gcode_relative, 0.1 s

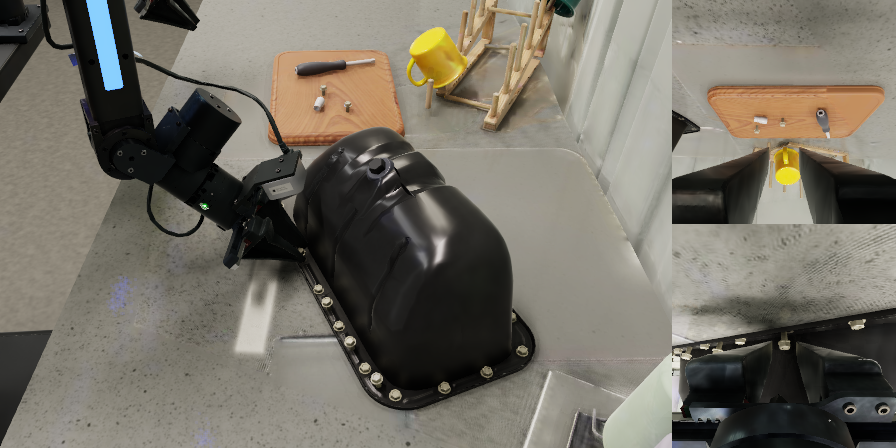R 427 -154 21, 75 -13 -65, 17 99 0, 22. L 276 245 148, 71 -2 -71, 3 100 0, 22. Camera 433 -729 545, 6 76 -64, 100 -7 0

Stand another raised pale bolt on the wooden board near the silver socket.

T1 G91 G1 X0.3 Y-0.4 Z0.1 A0.0 B0.0 C0.0 S22.5
T2 G91 G1 X0.0 Y0.0 Z0.0 A0.0 B0.0 C0.0 S22.7
